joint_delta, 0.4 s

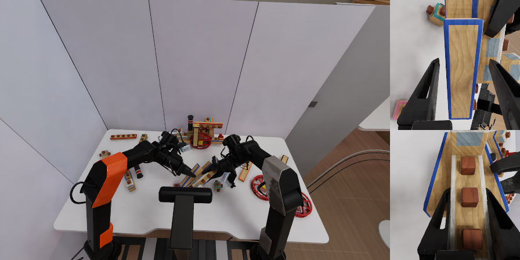R joints 23 107 -89 55 52 -140, 253 -75 159, -20 78 -59, 27 62 74, 32. L joints -38 110 -90 34 -43 4, 264 -13 157, -12 -79 -60, -77 -30 56, 52. Camera -100 -13 808, 70 -1 -72, 3 -100 4

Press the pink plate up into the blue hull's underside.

R500500500498502500469 L527492467574494537501
